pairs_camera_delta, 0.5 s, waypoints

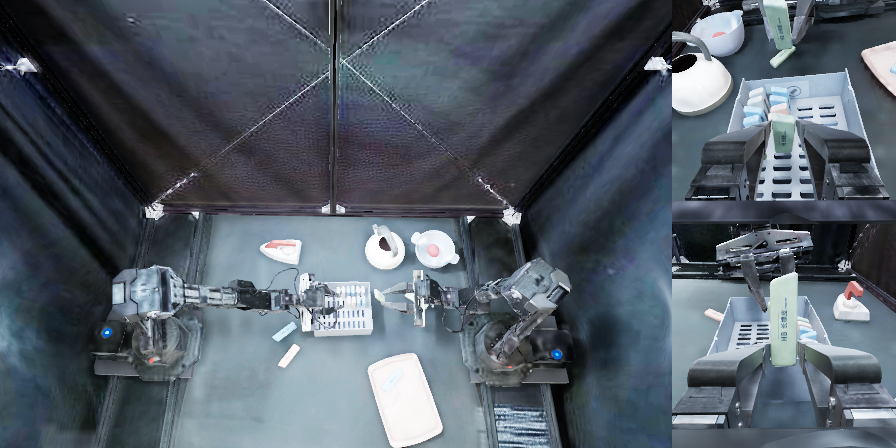R 136 205 1166, -99 1 15, 5 -91 41, 20. L 6 217 1176, 87 10 49, 6 95 -30, 20. Camera 1252, 1 -44 -90

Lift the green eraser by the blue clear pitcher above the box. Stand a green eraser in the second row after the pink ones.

R: position x=-1 y=+1 z=+0 rotation rx=-0.2 ry=+0.0 rz=+0.0 grip=-20 | L: position x=+6 y=-3 z=-2 rotation rx=+0.1 ry=+0.5 rz=-0.3 grip=-20
